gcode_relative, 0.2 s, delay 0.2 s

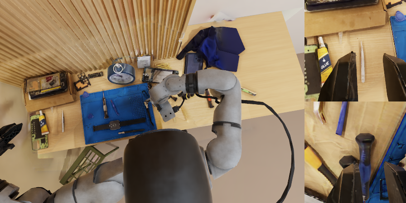R 202 -22 52, 0 0 -100, -34 94 0, 20. L 176 447 204, 65 -19 -74, -13 -98 15, 20. Camera 105 17 704, 16 -3 -99, -16 -99 0

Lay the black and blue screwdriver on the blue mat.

T1 G91 G1 X-0.2 Y0.7 Z-9.6 A0.0 B0.0 C0.0 S20.0
T2 G91 G1 X0.0 Y0.0 Z0.0 A0.0 B0.0 C0.0 S20.1
